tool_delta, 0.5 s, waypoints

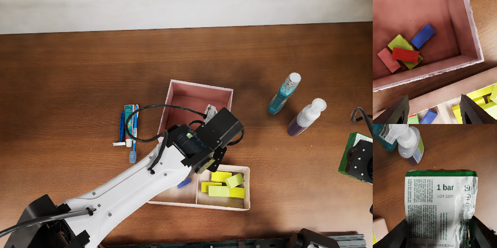R 349 519 134, 18 89 43, 92 0 -39, 49. L 40 666 196, 13 94 31, 89 3 -45, 46. Camera 794, -1 93 37, 100 1 0

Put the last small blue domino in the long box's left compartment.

R500500500499501500487 L535467468504513484501
